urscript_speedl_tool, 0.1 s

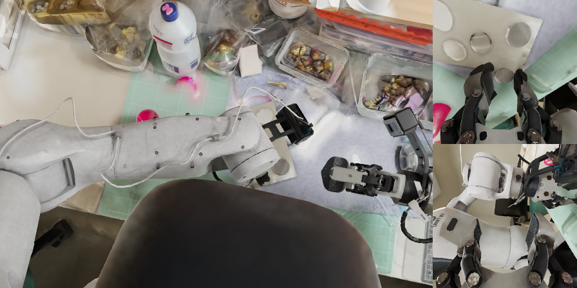R 183 862 128, -98 0 21, 4 98 17, 75. L 77 1052 172, 15 99 3, 49 -5 -87, 28. Camera 1100, 0 98 20, 100 0 0

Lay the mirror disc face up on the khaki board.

speedl(in_tool([0.000, 0.000, 0.000, 0.00, 0.00, 0.00]), a=5) # right
rq_move(95) # right
speedl(in_tool([-0.007, 0.026, 0.079, 0.09, -0.64, -0.34]), a=5) # left
rq_move(228) # left
